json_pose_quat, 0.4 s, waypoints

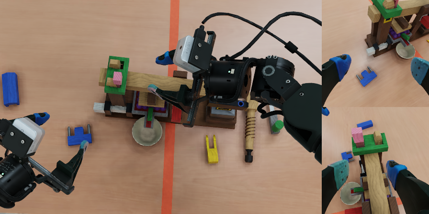R 316 16 198, 19 89 -41, 97 -23 -4, 45. L 220 174 167, 72 -52 -46, -56 -83 6, 78. Camera 44 4 914, 29 1 -96, 3 -100 0
{"right": {"position": [0.316, 0.016, 0.198], "rotation": [0.349, -0.664, -0.515, -0.415], "gripper": 0.045}, "left": {"position": [0.220, 0.174, 0.167], "rotation": [0.174, 0.821, -0.235, 0.491], "gripper": 0.078}}

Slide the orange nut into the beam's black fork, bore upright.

{"right": {"position": [0.334, -0.103, 0.197], "rotation": [0.240, -0.789, -0.360, -0.437], "gripper": 0.046}, "left": {"position": [0.232, 0.173, 0.133], "rotation": [0.118, 0.924, -0.132, 0.339]}}
